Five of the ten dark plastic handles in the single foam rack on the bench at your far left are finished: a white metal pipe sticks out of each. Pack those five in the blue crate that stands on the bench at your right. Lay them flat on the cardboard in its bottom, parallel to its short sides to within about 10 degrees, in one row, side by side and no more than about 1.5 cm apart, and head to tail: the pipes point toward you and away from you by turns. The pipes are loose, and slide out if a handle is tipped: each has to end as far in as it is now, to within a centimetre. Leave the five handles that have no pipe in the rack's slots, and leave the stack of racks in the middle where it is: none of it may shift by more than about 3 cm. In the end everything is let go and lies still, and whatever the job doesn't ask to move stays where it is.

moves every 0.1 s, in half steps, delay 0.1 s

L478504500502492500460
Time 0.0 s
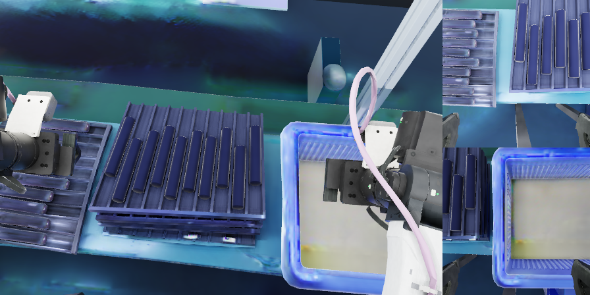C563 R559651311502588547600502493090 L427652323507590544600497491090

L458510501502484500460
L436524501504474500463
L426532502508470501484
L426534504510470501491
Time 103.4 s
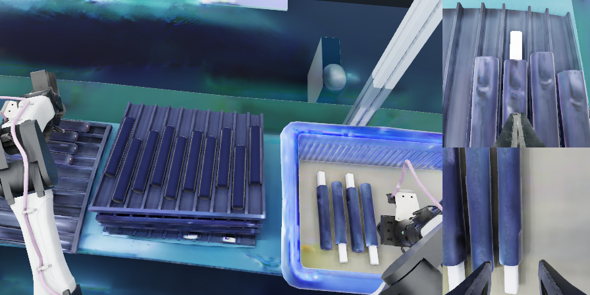C563 R607731311501594534600501493037 L366737382437577509513500599000

L502510500
L502510500
L500508500
L500508498
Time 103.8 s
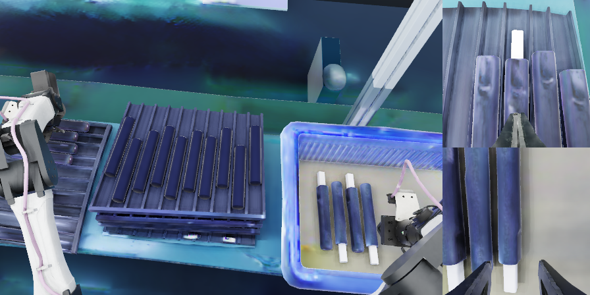C563 R607731310501594533600501493037 L366737382437577509513500599000

L500508498
L500508498
L500512498498502500535
L500516498498504500535
L500524498498502500523
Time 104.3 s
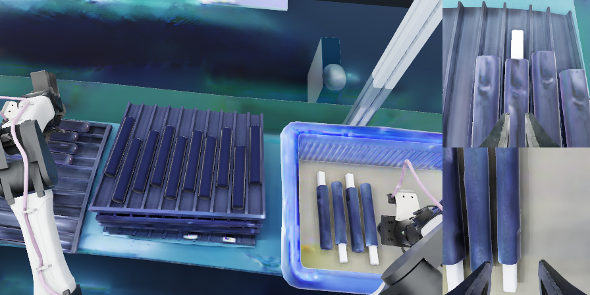C563 R607731310502594533600501493037 L366737382437577509514500599034

L500530500
L500534502
L500538502
L498536502
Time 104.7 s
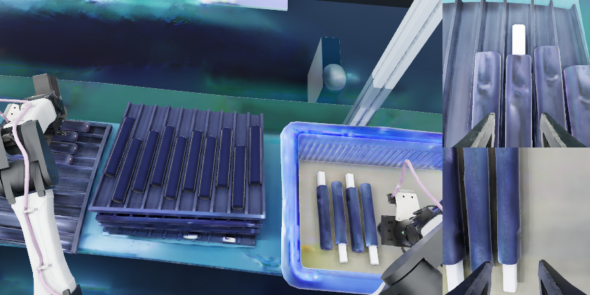C563 R607731310502594533600501493037 L366741381437578508514501599034

L498530504
L499522506
L498522504
L498524504
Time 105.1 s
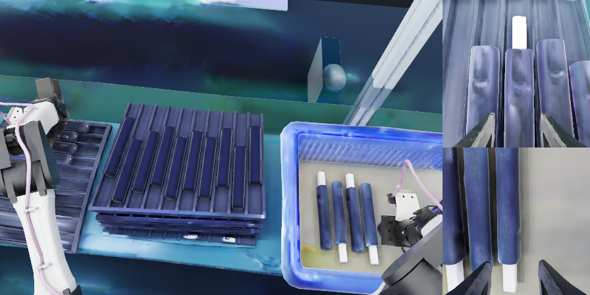C563 R607731310502594533600501493037 L366744381437578508514501599034

L498520504
L500518504
L498514504
L499512506
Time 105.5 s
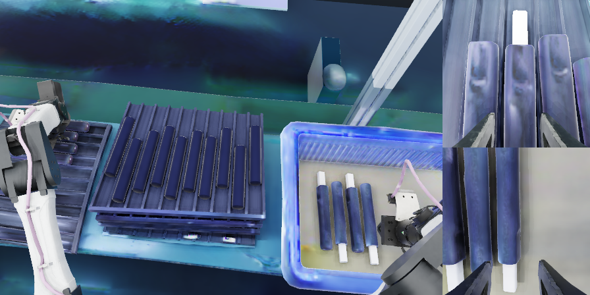C563 R607731310502594533600501493037 L366746381437578508514501599034

L498512504
L498512504
L498510504
L498508504
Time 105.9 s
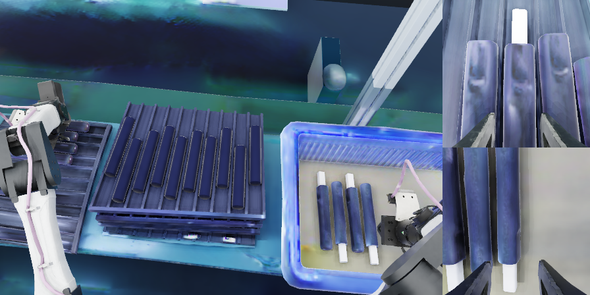C563 R607731310502594533600501493037 L366747381437578508514501599034

L500508504
L500508504
L500506504
L498504502
L498498504
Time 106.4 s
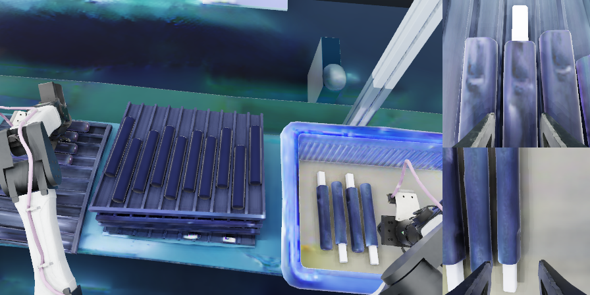C563 R607731310502594533600501493037 L366749381437578508514502599034

L499494506
L499494506
L498496504
hold
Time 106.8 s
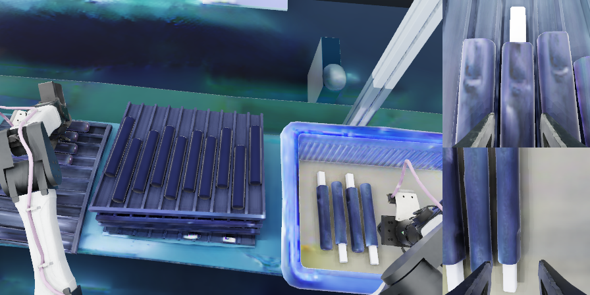C563 R607731310502594533600501493037 L366748381437577509514501599034

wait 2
L500506498
L500512498
L502518498
L502520498
L500520498
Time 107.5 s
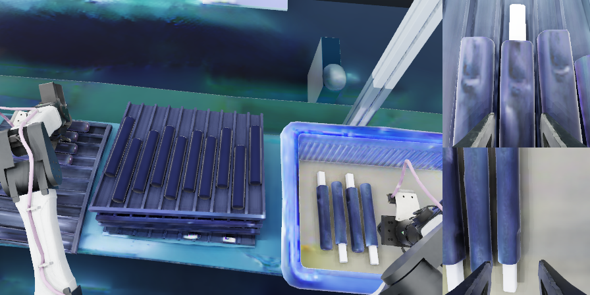C563 R607731310502594533600501493037 L366750381437577508514501599034

L500516500
L500514500
L500512502
L500510502
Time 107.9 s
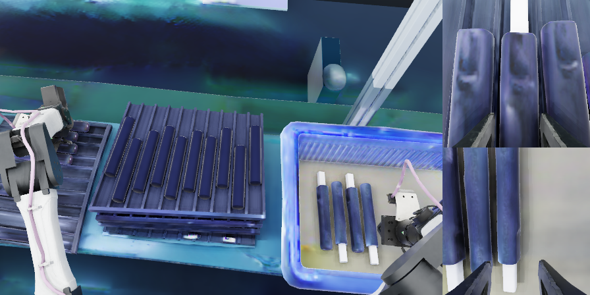C563 R607731310502594533600501493037 L366752381437577508514501599034

L500510500
L500510500
L500510498
L500508498
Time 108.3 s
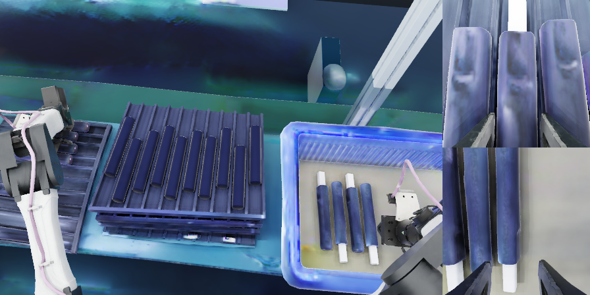C563 R607731310502594533600501493037 L366753381437577509514501599034

L500508498
L502508498
L502508498
L502508498
L500508496
L502508498
L502508498
L502506498
L502506498
L502506498
L502506498
L502506498
L502508498
L502510498
L502510498500502498465
L502510498500502498465
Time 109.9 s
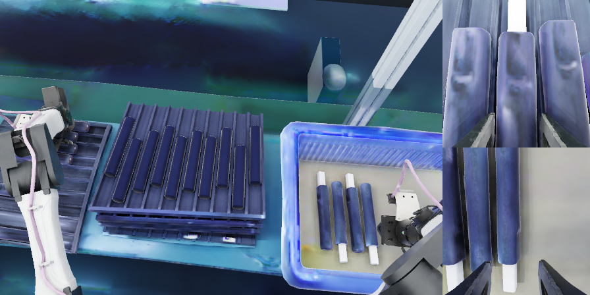C563 R607731310502594533600501493037 L366753381436577509514501599032

L504510498500502498470
L504510498500502498470
L504510498500502498470
L504510498
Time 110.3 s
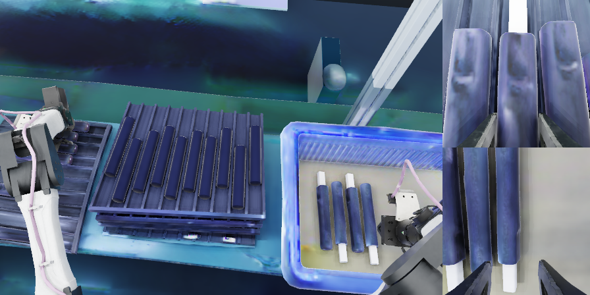C563 R607731310502594533600501493037 L366753381436576509514501599030

L504504498
L504498498
L504486498
L504476498
L504458498
L504438498
L504426498
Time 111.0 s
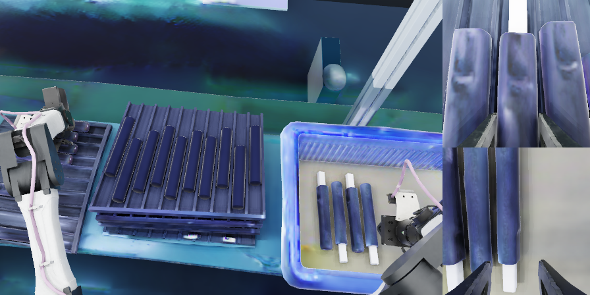C563 R607731310502594533600501493037 L366753381436576509514500599030

L502410500
L500406500
L498402500
L494406502
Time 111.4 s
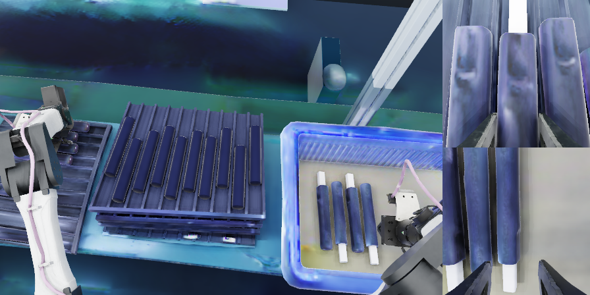C563 R607731310502594533600501493037 L367751380439579508515502599030

L493412507504498506490
L491416511506498505490
L489416511506498505490
L489416511506498505490
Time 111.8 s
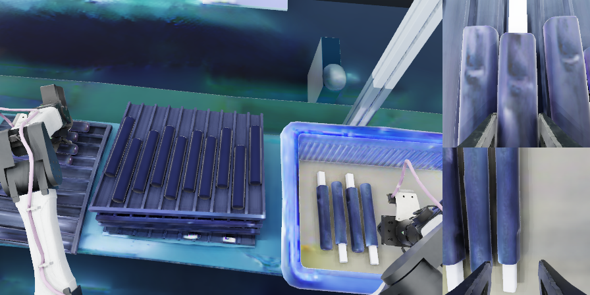C563 R607731310502594533600501493037 L367751380439579507516503599030

L489416511506498505490
L489420513509498507490
L489434515509498507490
L491458509506498505490
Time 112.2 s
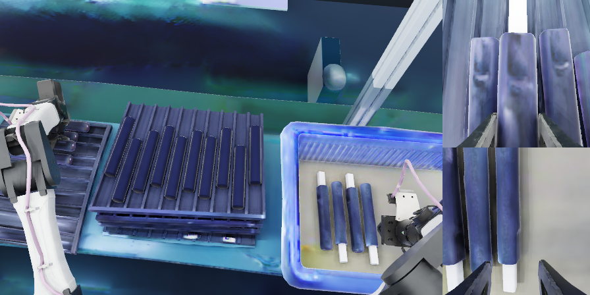C563 R607731310502594533600501493037 L367742381439579509516501599030

L492484503
L496500498
L496504498
L496504500
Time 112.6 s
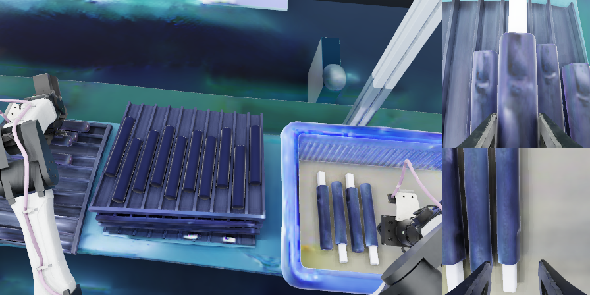C563 R607731310502594533600501493037 L366740381438578509515501599030

L498504500
L498504500
L498504500
L498504502
L500504502
L500504502
L500504502
R496478502 L502482502504508500490
R492456505 L506458501506516500490
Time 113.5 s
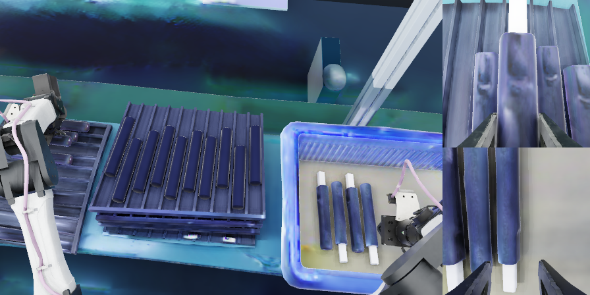C563 R607731310502594533600501493037 L366740381437577509515501599030

R461428515500500504500 L528418496512528497490
R432410526499500510500 L546372502520540496490
R412418533495502514525 L559360515528544494490
R410436529492504521525 L568372526532544495490
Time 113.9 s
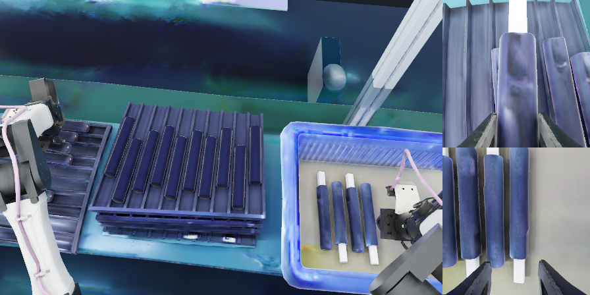C563 R602720313501594534600501495042 L369732375440578514525501597030

R413456519488506525515 L574404524528542494490
R438476507490508521500 L566452519515534493490
R437474509492508519500 L571462512511534491490
R433466516492508519500 L575454508513536491490
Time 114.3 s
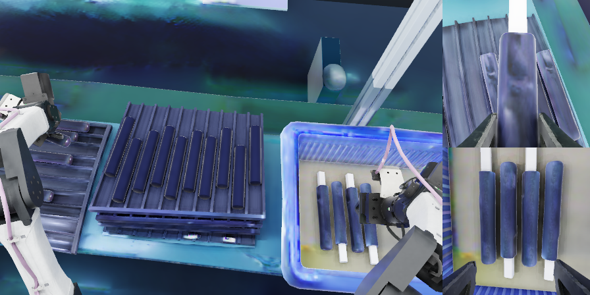C563 R589713317493595531599509494062 L378717375445577533541491591030

R420458527494504521500 L588442497515538489490
R440464523495504516500 L569440508517532491490
R437468517495506516500 L573440514521532490490
R433470518494506519500 L579450510519534490490
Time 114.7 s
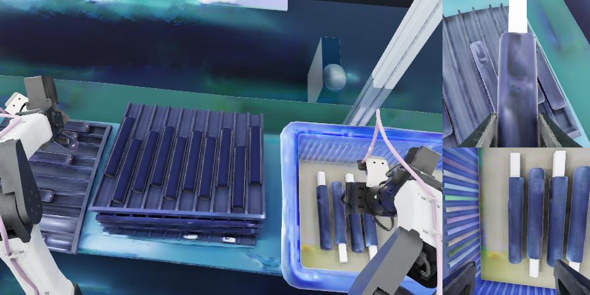C563 R579709321486595528599516494062 L387710373452576543552485584030

R422464525494506521500 L594454494515538489490
R438468523495504516500 L578460502515532491490
R438468521495506516500 L581454505517534489490
R433470520493506517500 L585456503517534489490
